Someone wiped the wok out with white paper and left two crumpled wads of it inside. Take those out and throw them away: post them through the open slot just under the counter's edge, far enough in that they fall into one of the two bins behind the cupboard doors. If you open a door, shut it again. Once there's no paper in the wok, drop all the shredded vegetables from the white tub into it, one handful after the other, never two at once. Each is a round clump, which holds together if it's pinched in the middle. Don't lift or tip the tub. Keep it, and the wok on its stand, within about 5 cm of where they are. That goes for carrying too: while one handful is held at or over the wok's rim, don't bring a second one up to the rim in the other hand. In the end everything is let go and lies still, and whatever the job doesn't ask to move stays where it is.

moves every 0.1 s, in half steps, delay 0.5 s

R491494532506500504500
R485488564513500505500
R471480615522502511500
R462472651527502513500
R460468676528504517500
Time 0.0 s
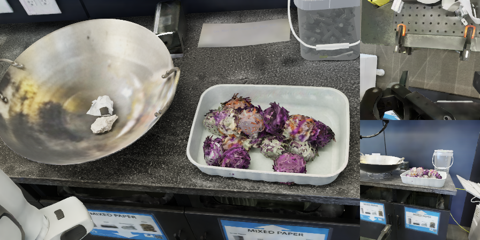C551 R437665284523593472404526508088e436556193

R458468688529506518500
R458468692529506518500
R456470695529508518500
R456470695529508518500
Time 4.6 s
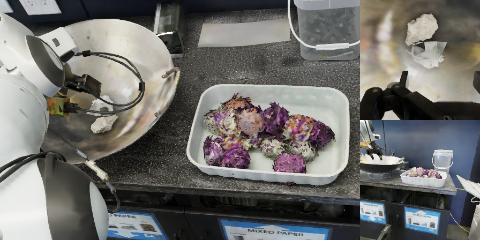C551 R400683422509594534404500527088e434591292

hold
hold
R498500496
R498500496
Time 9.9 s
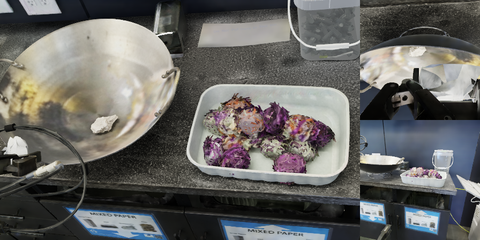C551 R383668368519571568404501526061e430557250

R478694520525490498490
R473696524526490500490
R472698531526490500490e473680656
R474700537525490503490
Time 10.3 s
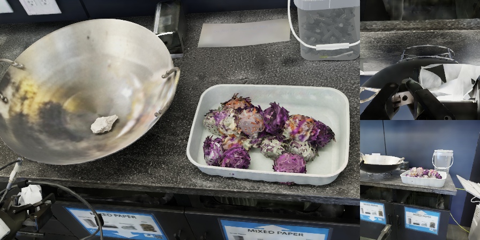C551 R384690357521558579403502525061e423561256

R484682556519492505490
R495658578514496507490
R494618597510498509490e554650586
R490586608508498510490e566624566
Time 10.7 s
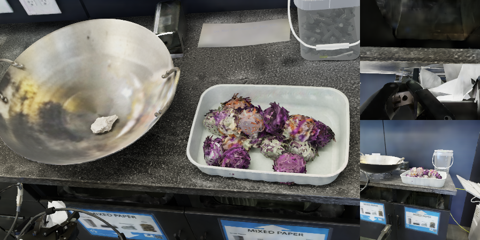C551 R386715360521545587403503522061e411578273

R491558616504498509490
R498542622502498506490
R496534623500496504490e566578534
R491534620498496505490e559580528
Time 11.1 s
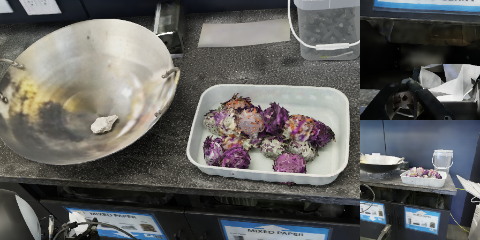C551 R387740368519535592402504519061e411603291

R493538620496496506490
R497540620496496506490
R494540613496494506490
R490538603498494505490
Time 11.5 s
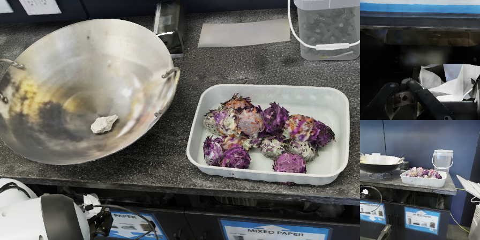C551 R390748385520530593402502520061e419618298

R485532569498494505490
R481526538498494505490
R478522515497494503528
R476516505495494504528
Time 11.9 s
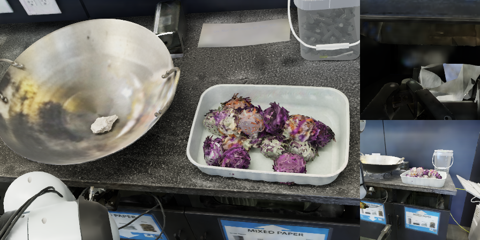C551 R393750403520530593402502520061e424627301

R475512502495492504527
R474508500495492504520
R480506499497494503511
R491504499
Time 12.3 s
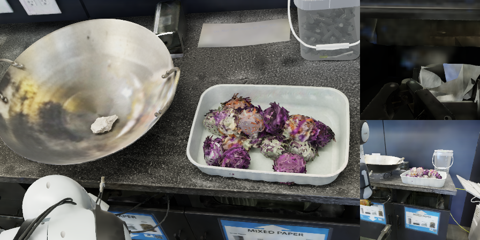C551 R395753414520529594402501521061e426636301

R499504498
R504504498
R504502498
hold
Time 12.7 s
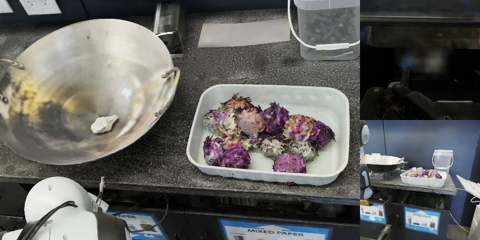C551 R393754414518530594402501519087e426637301

hold
hold
hold
hold
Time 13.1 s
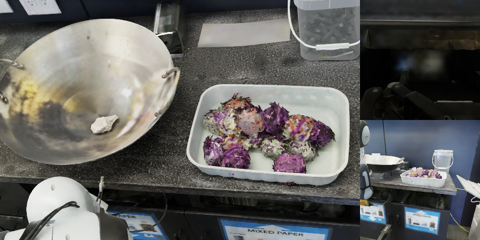C551 R392754414517531594402500518088e426638301

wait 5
R495494467
R488488434
R480478383498500501500
R476462346
R476446320499502503500
R482436307e499382492
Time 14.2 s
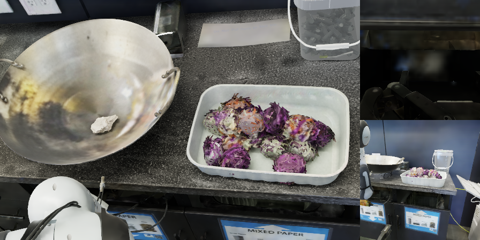C551 R392755414517531594402500518088e427637302

R490410312498504501500e510372487
R498390320
R511352357491506504500
R523320393483508505500e569310457
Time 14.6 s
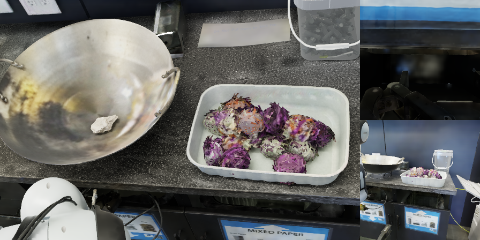C551 R387757400516533593401501517088e426633301

R533290439481508506500e587292438
R543278467479508502500
R547284478477506501500
R544292480477504501500
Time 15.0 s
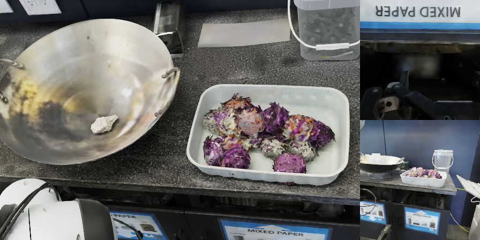C551 R380749374516536592401500517088e426619300

R537296479477504501500
R534300477478504500500
R536302487478506500500
R539304495478508500500
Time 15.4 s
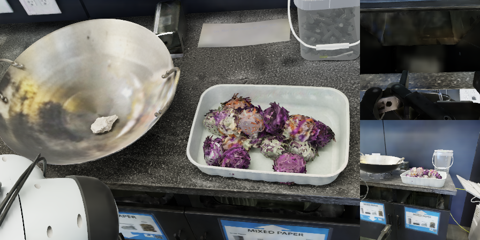C551 R378723367517546587402498521088e435596294

R549328519476514504500
R554350543473518509500
R558390574469530519500
R560422594462540528500
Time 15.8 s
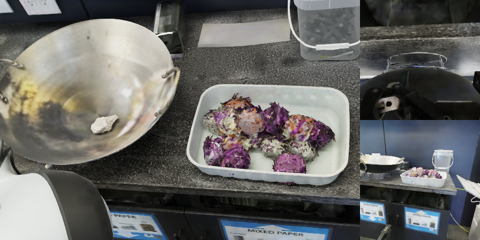C551 R379694367517558580403498523088e443573277

R561462618456548535500
R561490635451552539500
R558528643446554542500
R552558643443554545500
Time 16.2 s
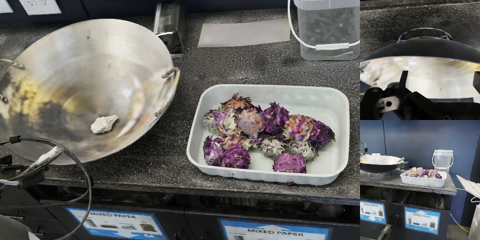C551 R385669371521569569405499530088e443560260

R536596630441554546500e508666672
R521620615439554546500e477690665
R501628586445548540500
R487620564453542534500
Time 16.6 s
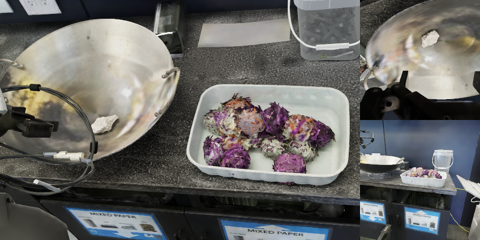C551 R395657388523583551415492552088e447564265

R482580540469528524500
R480546519480516515500
R482514503486510508500
R484496493490506502500
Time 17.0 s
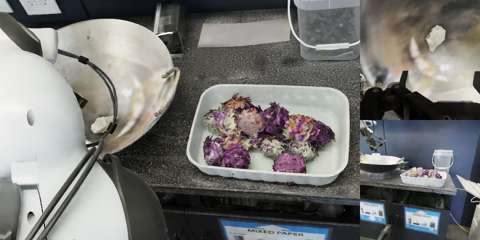C551 R406666406514596523434491575088e452582285

R487490488491504499500
R488494486491502499500
R491500489493502499500
R498506494
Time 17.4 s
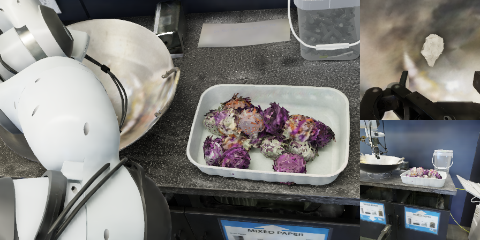C551 R405680414504599510445494583088e449599297

R501508497
R504508500
R504504500
hold
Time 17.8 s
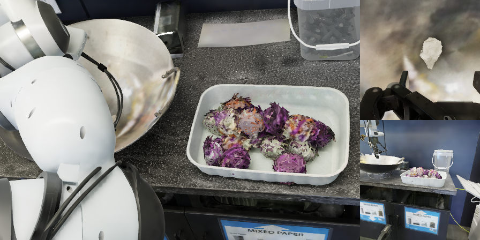C551 R404678413503600507446496584088e447601297

hold
hold
hold
hold
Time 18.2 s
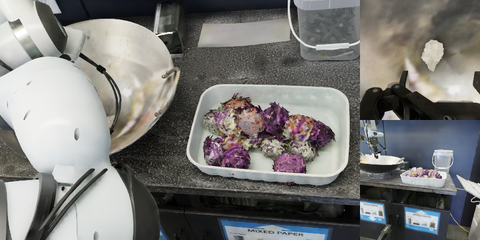C551 R403679413504600505447498585088e445602298

R501532502500506506493
R500566504498514512493
R501604508498520516494
R499630513501526519500
R495628515502522514500
R492614512502514510500
R490586508503510507500
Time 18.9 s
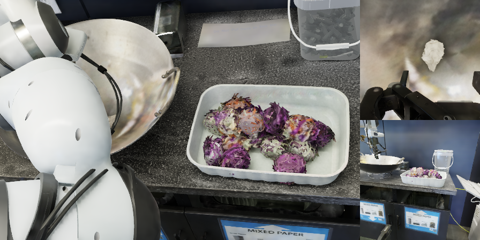C551 R404680413503600504447498585083e446603298

R490566513506508504500
R493536514507506501500
R495518515506506500500
R495506515506506500500
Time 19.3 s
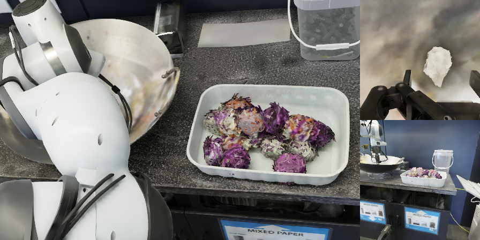C551 R404697413498600502455497589080e447610300

R496502517508506499500
R497502514508506499500
R497504514506504500500
R499506509506504498460
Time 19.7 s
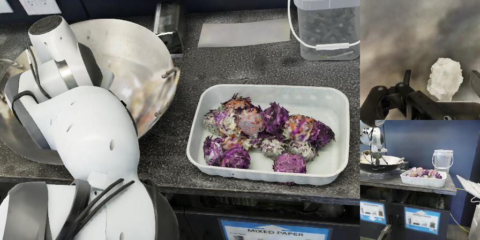C551 R403708413495600501456497590080e448615302

R500506506504502498460
R499504503502502499460
R500502500502500499460
R502500499500500500460
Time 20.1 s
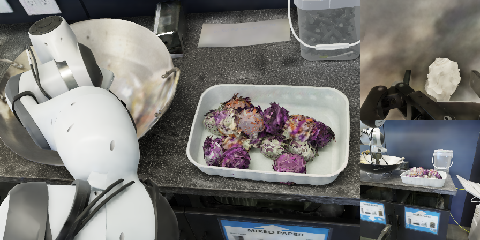C551 R403707414495600502457496590080e448615302

R501500497500500500460
R500500496499500498461
R500500496499500498461
R500500496499498498461
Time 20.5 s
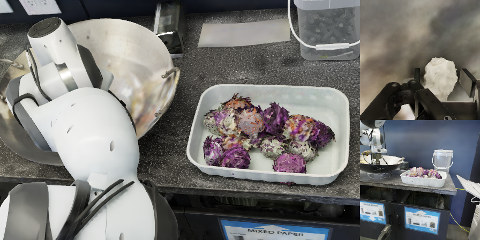C551 R403708415495600504458494591053e447616302

R500500496
R500500496
R501500497
R503500497
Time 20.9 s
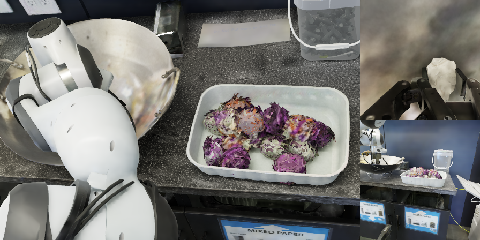C551 R403708415495600504458494591039e447616302

R503500497
R503500497
R503500497
R503500497
R501500497
R501500497
R503500497
R501500497
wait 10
R503468490505494496490
R502436484511486489490
R503384475521476483490
R503340471528466478490
R499314455534460473490
R494306438540454471490
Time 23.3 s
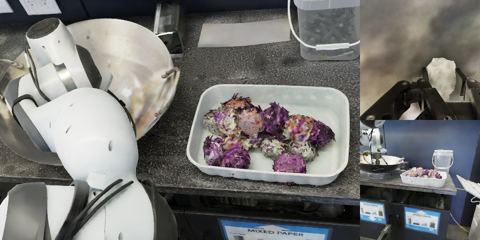C551 R403708415496600504457495590039e447614301

R479328407543450467490e509302364
R470350378544446465490e491306341
R456390350543444463490
R448416331543446463490
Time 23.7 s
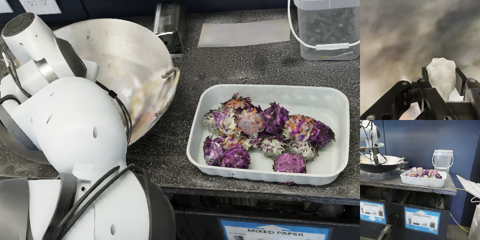C551 R403695412505599511447493584039e449603297

R441452319544448465490
R433476316543450467490
R432514327544450469490
R429540341544450469490
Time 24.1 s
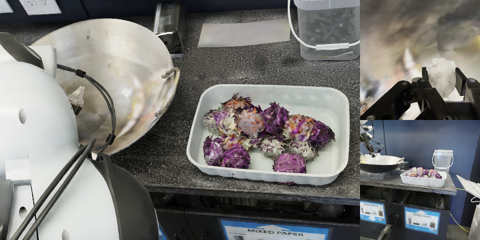C551 R399670402516593532427490567039e450578282

R433584378542460481490
R431616411537470491490
R439642456532480500490
R438662491528484504490
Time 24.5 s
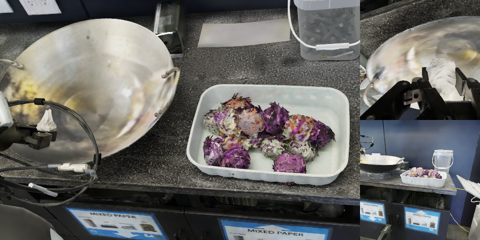C551 R392665378523581554410496544039e443561261

R434682512523486508490
R433698521519488510490e478650688
R434708523517490510490e467674680
R431708528519490510490
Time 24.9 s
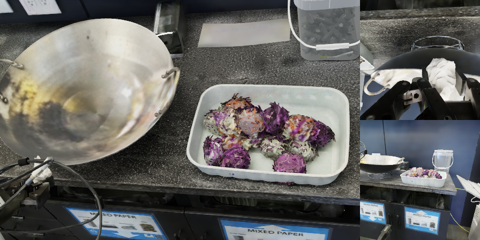C551 R390678359525562574404505528039e438558255

R433706536521490509490
R435706542523490508490
R443684562518492508490e473714597
R448664579516494508490e487700574
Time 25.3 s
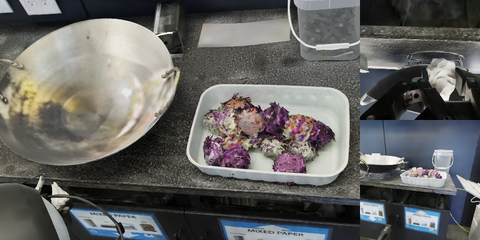C551 R391701358523549584403505524039e437571274

R458628599510496509490
R467602615506498510490
R472572626504500509490
R470558629499498509490
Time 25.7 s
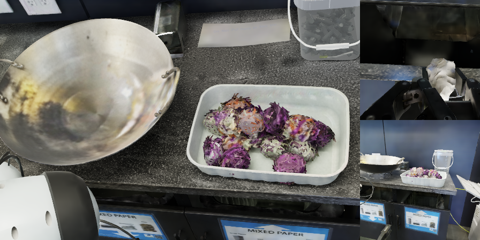C551 R390728362520538590402505520039e431594293

R469552631497496508490
R471550631495496509490
R475552629495496509490
R479556628494496507490
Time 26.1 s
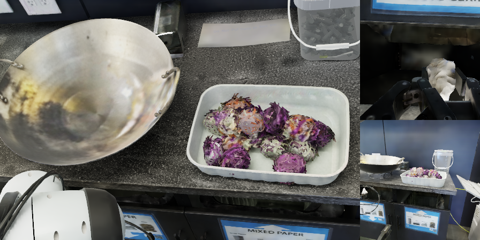C551 R392744375519531593402503519039e430615301

R479556617494494507490
R477556609496494506490
R474552573494496507490e483582496
R468546543494496507490e481564495
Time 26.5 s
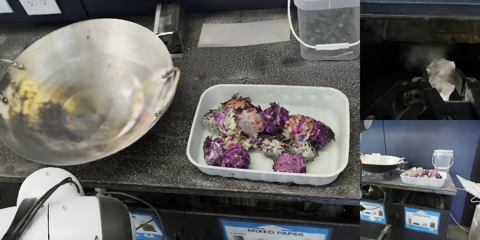C551 R394747394520529594402503520039e431623302

R463540520494496507540
R455532507494496507540
R455530501494496507540
R459528500494496507540
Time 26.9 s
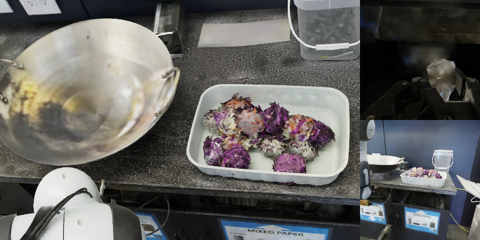C551 R396749410520528594402503520038e432631303

R470522501496498506532
R483512505498500505523
R494504507500500504514
R500498506499502503505
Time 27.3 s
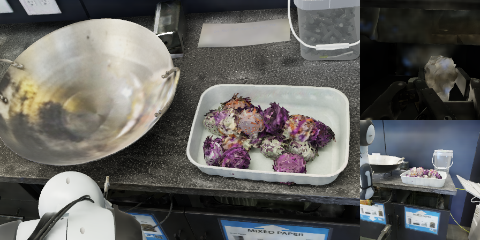C551 R396751414519528594402502519051e431636302

R503496503
R503496501
R504498498
R505500496
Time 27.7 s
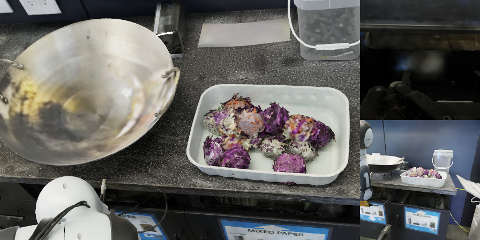C551 R392755413517531594402501517086e429638302

R505500496
R505500496
R503500497
R502500495
